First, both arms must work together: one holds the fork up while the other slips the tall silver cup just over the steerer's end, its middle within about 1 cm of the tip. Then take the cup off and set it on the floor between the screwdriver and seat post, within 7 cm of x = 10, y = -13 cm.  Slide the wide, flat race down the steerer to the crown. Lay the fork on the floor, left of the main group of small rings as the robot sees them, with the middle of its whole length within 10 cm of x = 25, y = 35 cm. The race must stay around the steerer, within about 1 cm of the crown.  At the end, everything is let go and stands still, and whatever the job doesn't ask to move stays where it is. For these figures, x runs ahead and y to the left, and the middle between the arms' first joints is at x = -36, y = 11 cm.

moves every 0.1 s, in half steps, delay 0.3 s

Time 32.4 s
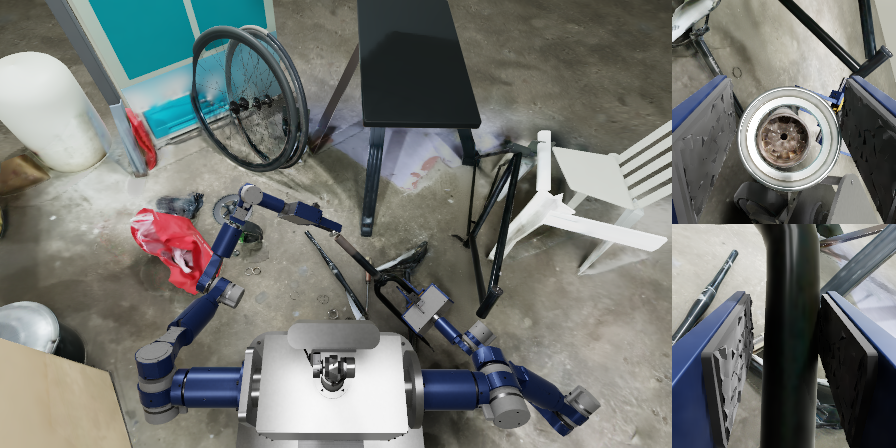C558 R564820385455539580566454560027e652777275 L505776415585552493544422455045e416760358

L508510493
L516520488
L512516493
L500508491
L494504485
L491504484503492496490
L493504488508486493490
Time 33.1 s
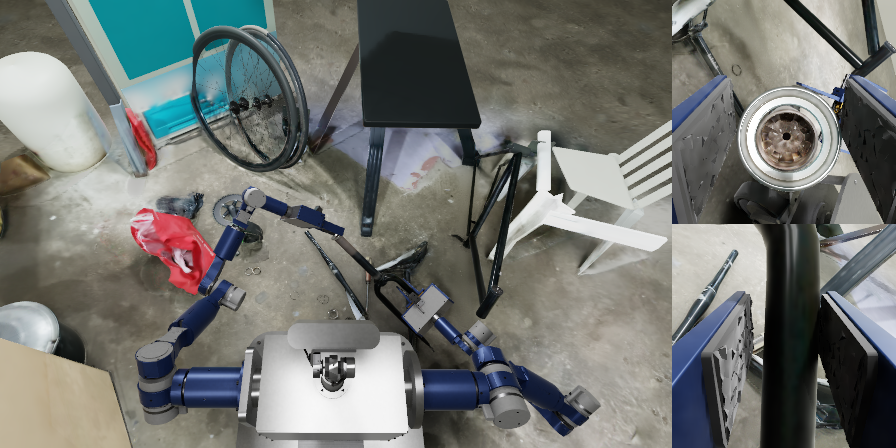C558 R564820385455539580566454560027e652777275 L507778413585552493544422454045e417763356

L495508491506490494490
L498506497507486492490
L499504498511478487490
L502508499513476486490
L506508503512478489490
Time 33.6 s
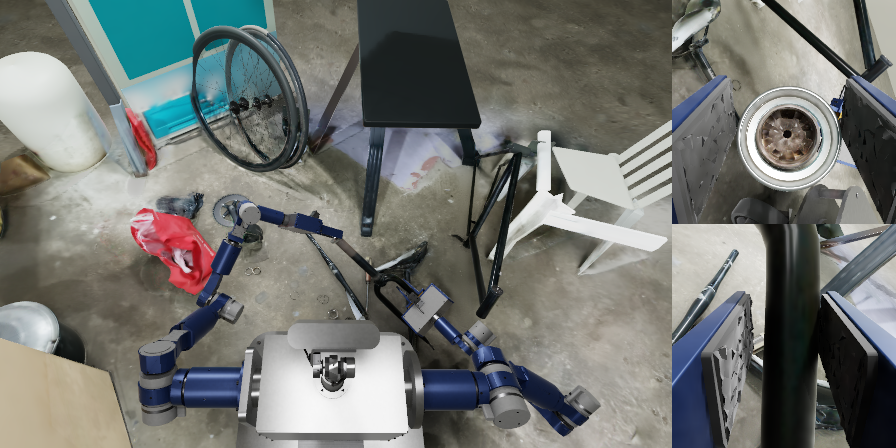C558 R564820385454539580565453560027e652777275 L506778411588548503544423454045e414773349

L506506503508484491490
L506506499509480488490
L506506499514474485490
L503506498508484491490
L499504498
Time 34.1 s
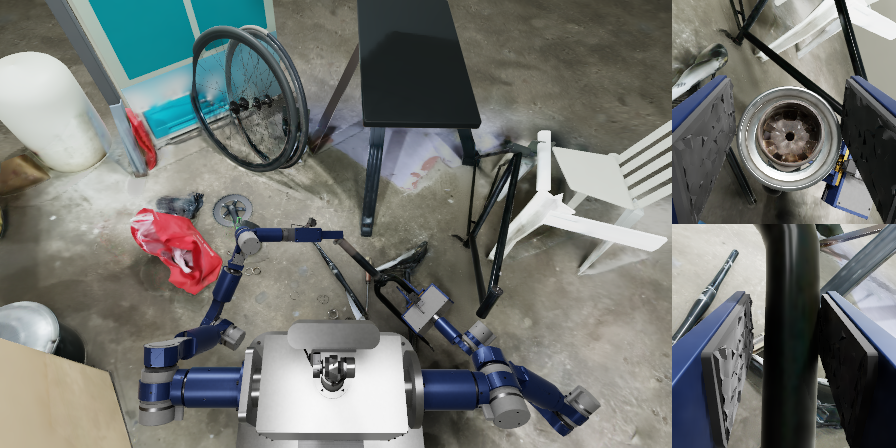C558 R564820385455539580566455560027e652777275 L507779411590536525544423454045e415787335

hold
hold
hold
R493492504
R484486509
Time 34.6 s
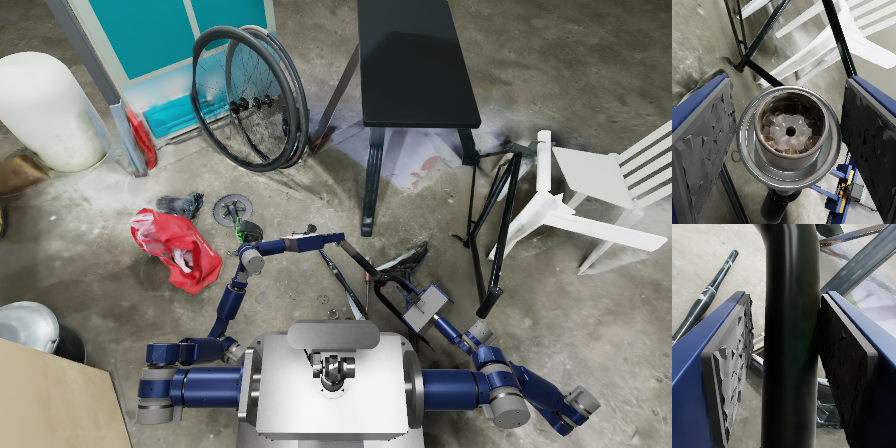C558 R564820385455539580566455560027e652777275 L508780411589530535544423455045e418794326

R470474517
R461464524
R452454529
R445450533
R439446534
R440444536
